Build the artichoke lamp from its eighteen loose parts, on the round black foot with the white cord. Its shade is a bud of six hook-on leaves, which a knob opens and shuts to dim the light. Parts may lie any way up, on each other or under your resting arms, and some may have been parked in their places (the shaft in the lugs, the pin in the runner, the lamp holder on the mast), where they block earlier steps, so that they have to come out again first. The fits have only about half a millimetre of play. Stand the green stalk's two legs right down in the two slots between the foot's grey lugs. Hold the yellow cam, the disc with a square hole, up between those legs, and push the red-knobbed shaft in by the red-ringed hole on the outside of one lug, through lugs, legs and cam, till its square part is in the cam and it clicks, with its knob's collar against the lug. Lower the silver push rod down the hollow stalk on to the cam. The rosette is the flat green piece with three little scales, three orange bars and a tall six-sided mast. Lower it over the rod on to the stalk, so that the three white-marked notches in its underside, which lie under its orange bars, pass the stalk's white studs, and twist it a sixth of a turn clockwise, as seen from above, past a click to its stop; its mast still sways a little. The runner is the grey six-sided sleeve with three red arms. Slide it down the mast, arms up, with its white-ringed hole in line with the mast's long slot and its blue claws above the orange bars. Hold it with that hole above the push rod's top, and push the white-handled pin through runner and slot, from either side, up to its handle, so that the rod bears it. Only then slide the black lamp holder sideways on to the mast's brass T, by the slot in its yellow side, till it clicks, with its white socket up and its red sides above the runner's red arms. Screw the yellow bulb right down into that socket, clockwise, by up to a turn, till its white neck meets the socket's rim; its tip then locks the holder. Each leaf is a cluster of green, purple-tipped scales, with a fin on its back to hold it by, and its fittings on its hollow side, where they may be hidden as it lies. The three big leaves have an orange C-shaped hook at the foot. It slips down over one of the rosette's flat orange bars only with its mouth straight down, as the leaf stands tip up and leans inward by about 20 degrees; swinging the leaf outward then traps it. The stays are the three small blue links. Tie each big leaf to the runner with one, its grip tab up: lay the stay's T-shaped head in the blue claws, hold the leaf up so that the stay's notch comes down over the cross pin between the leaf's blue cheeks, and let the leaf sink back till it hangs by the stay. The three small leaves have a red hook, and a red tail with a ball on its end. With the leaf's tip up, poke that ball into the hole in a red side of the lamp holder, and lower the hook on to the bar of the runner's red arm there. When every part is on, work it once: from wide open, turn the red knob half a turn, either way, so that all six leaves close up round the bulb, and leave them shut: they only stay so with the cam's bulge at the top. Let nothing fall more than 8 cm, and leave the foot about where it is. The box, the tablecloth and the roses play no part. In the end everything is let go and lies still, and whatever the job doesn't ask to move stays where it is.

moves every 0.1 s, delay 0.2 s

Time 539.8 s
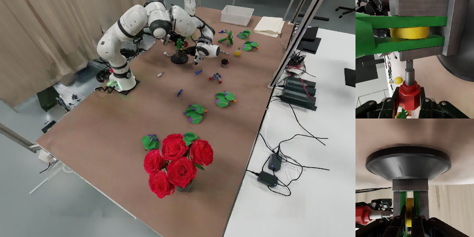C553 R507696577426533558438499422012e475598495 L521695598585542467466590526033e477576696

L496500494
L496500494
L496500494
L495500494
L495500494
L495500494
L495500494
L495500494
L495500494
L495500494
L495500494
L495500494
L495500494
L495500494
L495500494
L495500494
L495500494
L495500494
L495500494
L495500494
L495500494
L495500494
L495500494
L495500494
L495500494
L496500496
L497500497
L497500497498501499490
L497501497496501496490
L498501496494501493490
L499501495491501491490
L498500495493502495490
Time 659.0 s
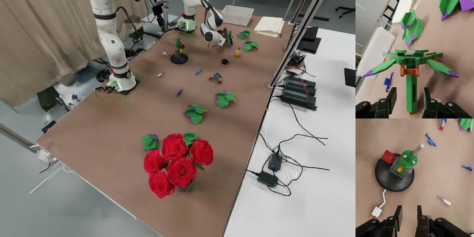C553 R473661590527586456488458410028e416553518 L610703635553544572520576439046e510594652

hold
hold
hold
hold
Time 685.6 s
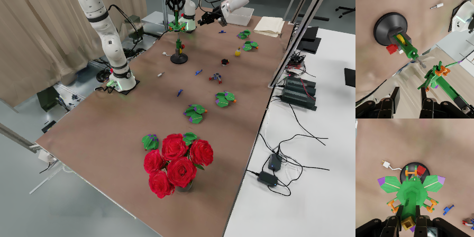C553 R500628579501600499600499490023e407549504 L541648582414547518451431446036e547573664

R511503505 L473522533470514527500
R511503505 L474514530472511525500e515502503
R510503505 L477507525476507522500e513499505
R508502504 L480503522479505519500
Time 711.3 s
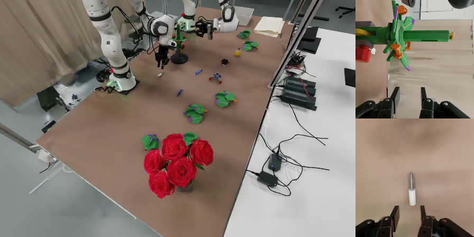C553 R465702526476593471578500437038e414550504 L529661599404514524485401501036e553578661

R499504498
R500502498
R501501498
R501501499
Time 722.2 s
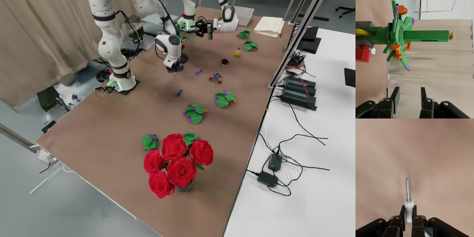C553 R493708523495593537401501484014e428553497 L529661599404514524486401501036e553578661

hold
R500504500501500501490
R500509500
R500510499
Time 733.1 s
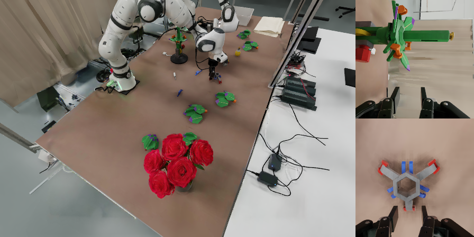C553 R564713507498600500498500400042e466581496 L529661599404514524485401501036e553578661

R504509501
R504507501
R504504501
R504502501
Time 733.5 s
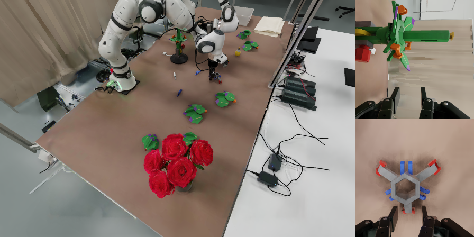C553 R564715507498600500498500400042e466582496 L529661599404514524485401501036e553578661

R504500500
R503500500
hold
hold
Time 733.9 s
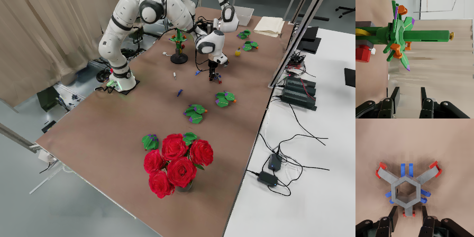C553 R565715507500600500498500400042e467583496 L529661599404514524485401501036e553578661

hold
R500500500500501499460
R499501500500501500460
R499501500500501500460
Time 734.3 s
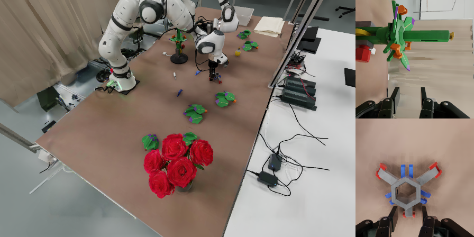C553 R566715507500600500498500400032e467583496 L529661599404514524485401501036e553578661

R498501500500500500477
R498500500500500500481
R498500500500500500481
R498500500500500500481
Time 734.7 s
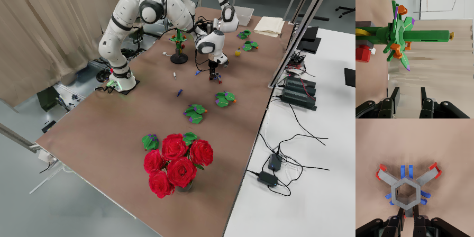C553 R566715507501600500498500400019e467583496 L529661599404514524485401501036e553578661

hold
hold
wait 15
R498493500 L501500496504497497500
R498487500 L502500492507495494500
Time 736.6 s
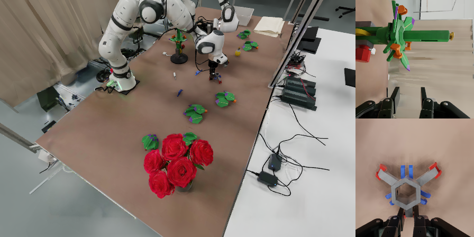C553 R566715507501600500498500400019e467582496 L529661599404515524485401501036e553578662

R491475504504499503490 L504498481515488487500
R484464509508499506490 L506495472521482483500
R470458524519497510490 L510489462528473480500
R459457540530495513490 L514484457533467478500
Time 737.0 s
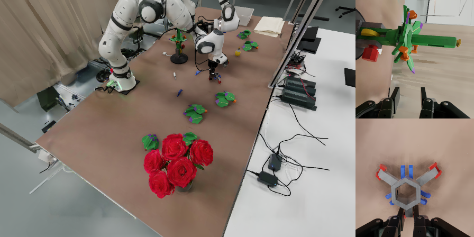C553 R563712508498600502497502400019e465580494 L531663593405526516472405484036e551575664

R457453553539493511490 L519478456535461480500
R459450561543492508490 L523474456535457483500
R469443566546492502490 L527470459534453488500
R477438570548492498490 L529468462532451492500
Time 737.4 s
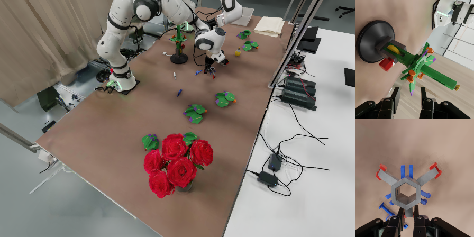C553 R551704520486594530500531405019e461576489 L537659580411545496464423447036e547567671

R489431570549493491490 L532464466530449496500
R498426569550495486490 L534460469528447500500
R510421562550499480490 L536455473524446504506
R520418556549502476490 L537451477521445507506
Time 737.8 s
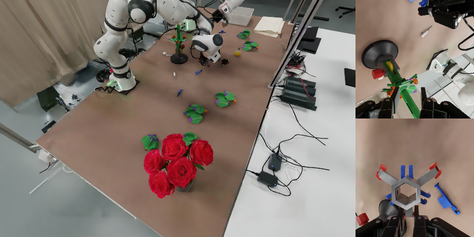C553 R544687544486567573509574434019e457573479 L551649567429561466501452412036e543558684

R531418543546506472490 L538447484518445511506
R539420533544509470490 L538445489515446513500
R545424520539513469490 L535446496511451514500
R548427510536515470490 L533448500508455515500
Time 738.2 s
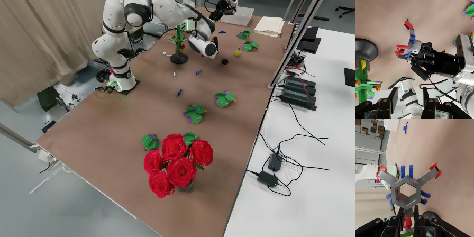C553 R549668557503534594527590467019e455573471 L565634560452565441555471422042e542552698

R548432501531516472490 L527452503505461514500
R547435495527516474490 L523456504503466513500
R542441491523515478490 L515465500501473512500
R538446489520513481490 L510472495500477510500
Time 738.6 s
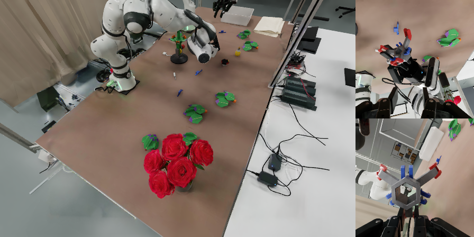C553 R558656560520508598545588484019e455576465 L576621561471563428586484451042e543549709

R535450487517512483490 L503486491500486506500
R533453486515512485490 L498495487500492503500
R530458487513510487490 L496498488500497502500
R525462489511507490490 L496496489
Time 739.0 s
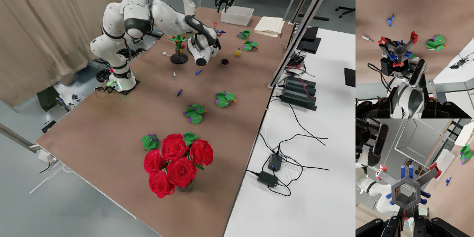C553 R562651559528497596553584487019e455579462 L578618561478562424593489464042e543549713

R523465490510506492490 L498495489
R522466490509506492490 L498494488
R522467490509506492490 L498494488
R522467490509506492490 L498494488
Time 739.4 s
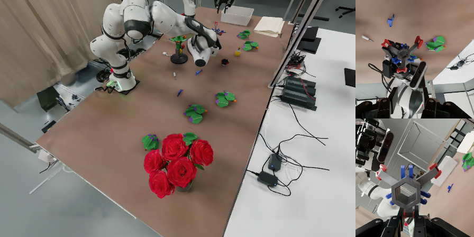C553 R562650559528495596554583488019e455579461 L578618561478562424593490464042e543549713

R522468490509506493490 L498494488
R522468490509505493490 L498494488
R522468490509505493490 L499495489
R522468490509505493490 L501496490
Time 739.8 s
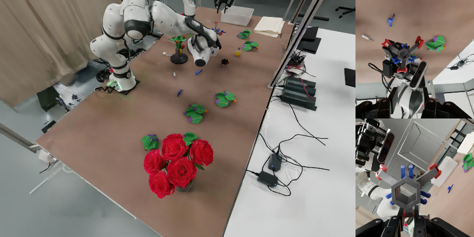C553 R562650559529495596554583488019e455579461 L577618560478561424593490465042e543549713

R522468490509505493490 L502498493
R522468490509505493490 L503498495
R520473490507505494490 L503498496
R514482492505504496490 L503497497
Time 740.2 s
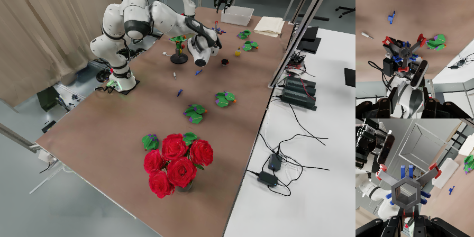C553 R565645558530490595557582490019e455580460 L576618559478561424593491465042e543549712

R507492496503502498490 L503497497
R503496500 L503498497
R501498502 L503498497
R501497502 L503498497
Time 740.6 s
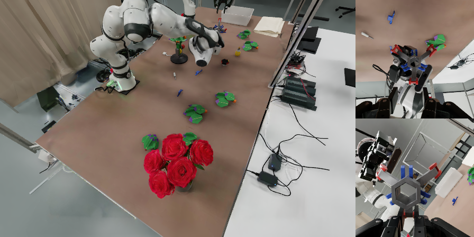C553 R568642556532487594558581491019e455581459 L576618559478561424593491465042e543549711

R501497502 L503498497
R501497501 L503498497
R501497501 L503498498
R502498501 L502499498
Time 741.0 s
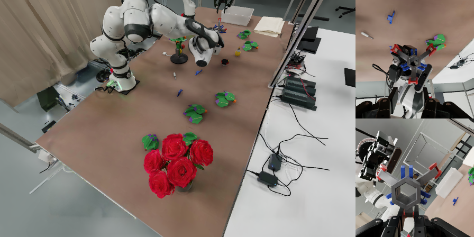C553 R568642556532487594558581491019e455581459 L577617558478561424593491466042e542549711

R501498501
hold
hold
hold
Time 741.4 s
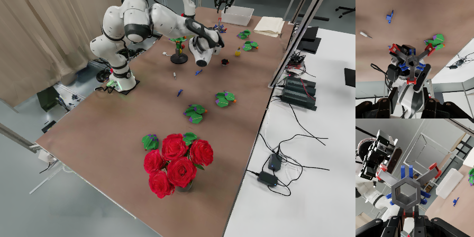C553 R568642556532486594559580492019e455581459 L577617558478561424594491466042e542549710

hold
L498506494
L496512488
L495517483
L495518481
L496516482500500497500
L498512484499500497500
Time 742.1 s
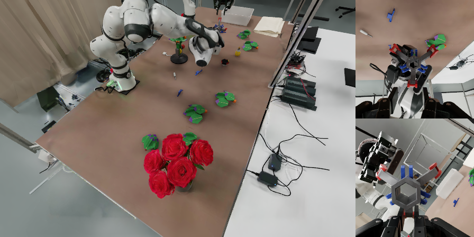C553 R568642556532486594559580492019e455581459 L576621555478561424594493467042e541549707

L498508487499501497500
L498505490499501497500
L499504491499501497500
L498504492498502497500
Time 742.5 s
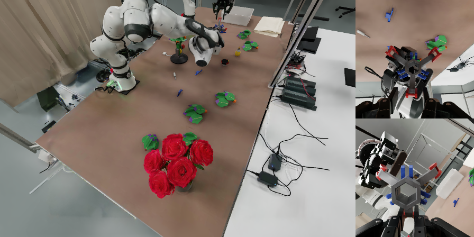C553 R568642556532486594559580492019e455581459 L575625550479562424594493468042e540551701

L498504492498502497500
L498504493499502497500
L499502495
L499500497
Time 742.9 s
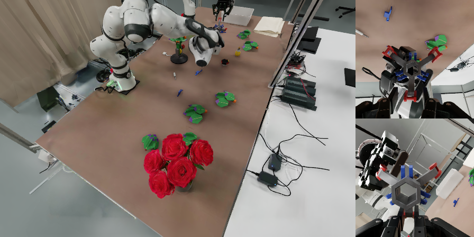C553 R568642556532486594559580492019e455581459 L574626548479561424594492468042e540551699

L499499499
L498498500
L498498500
L498498500
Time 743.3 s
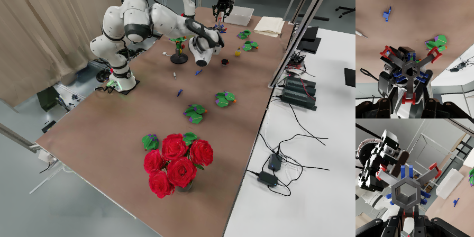C553 R568642556532486594559580492019e455581459 L574626547479561424594492467042e540552698

L498499500
L498499500
L498499501
L498499501
L498499501
L498499501
L498499501
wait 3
L501499502
L502499502
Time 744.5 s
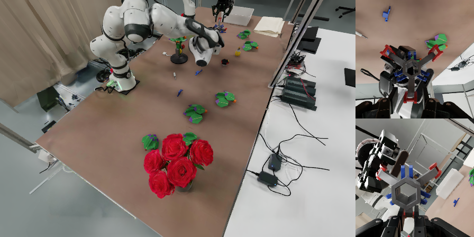C553 R568641556532486594559580492019e455581459 L574626547479561424594490466042e539552698

L501500502
hold
hold
hold
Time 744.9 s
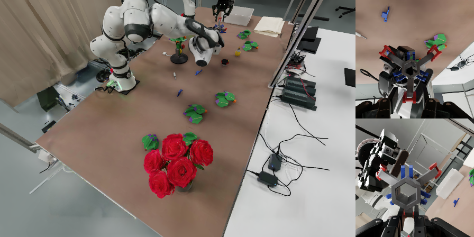C553 R568642556532486594559580492019e455581459 L574626547479561424594490466042e539551698

hold
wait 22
L500500500500500500460
L500500500500500500460
L500500500500500500460
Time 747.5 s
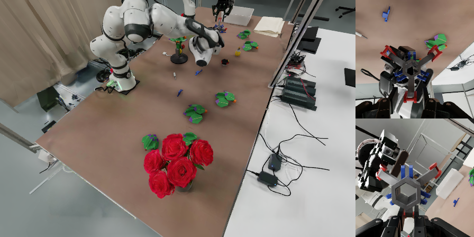C553 R568642556532486594559580492019e455581459 L574626548479561424594490466041e540551698

L500500500500500500477
L500500499500500500481
L500500499500500500481
L500500499500500500481
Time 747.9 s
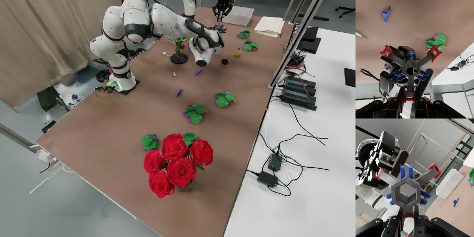C553 R568642556532486594559580492019e455581459 L574626548479561424594490466019e540551698

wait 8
R500500500500500500514
R500500500500500500513
R500500500500500500513
R500500500500500500505
hold
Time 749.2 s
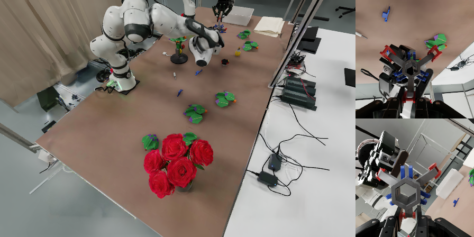C553 R568641556533486594559580491032e455581459 L574626548479561424594490466019e540551698

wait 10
R497502492
R494503484
R494502485
R491501482
R488501482
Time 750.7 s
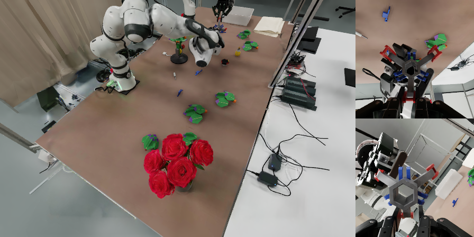C553 R569642554533486593559581491032e455581458 L574626548479561424594490466019e539551698

R486501483
R487501487
R486501489
R486501491498497499500
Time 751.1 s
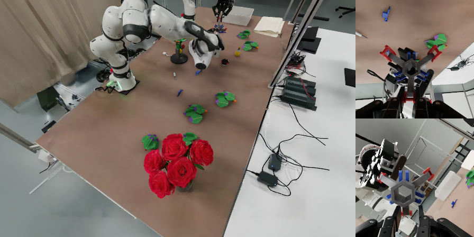C553 R568643549535485593558581491032e454581457 L574626548479561424594490466019e540551698

R486502491498497499500
R485502490498497499500
R485503489498497499500
R485503490498497499500
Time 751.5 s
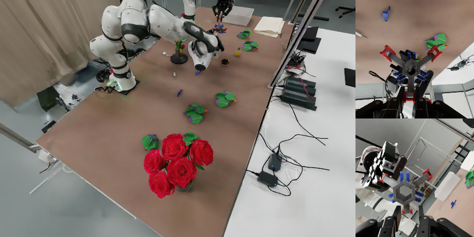C553 R568643547535485592558581491032e453580456 L574626548479561424594490466019e540551698

R486502493498497499500
R486502496498496499500
R487502498498496499500
R487501499498496499500
